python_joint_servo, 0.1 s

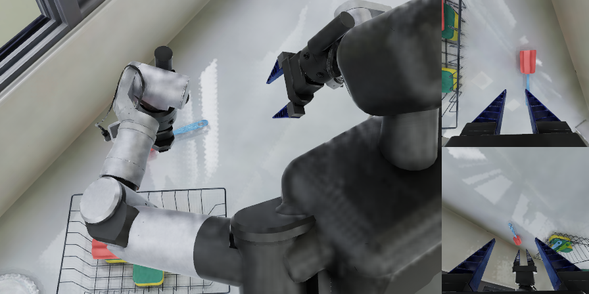R joints -49 -51 33 -129 -57 87 91, 379 -80 203, 34 26 -90, -89 39 -23, 90. L joints -58 46 -41 -89 56 90 -34, 470 192 119, 22 4 -97, 96 -20 21, 44. Camera -130 373 1070, 45 -27 -85, -52 -86 0
right.servo_j([-0.852, -0.895, 0.576, -2.248, -1.000, 1.523, 1.586])
right.gripper.move(0.090)
left.servo_j([-1.013, 0.807, -0.709, -1.553, 0.978, 1.570, -0.590])
left.gripper.move(0.044)

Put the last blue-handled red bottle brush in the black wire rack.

right.gripper.move(0.091)
left.servo_j([-1.117, 0.640, -0.792, -1.313, 0.863, 1.503, -0.604])
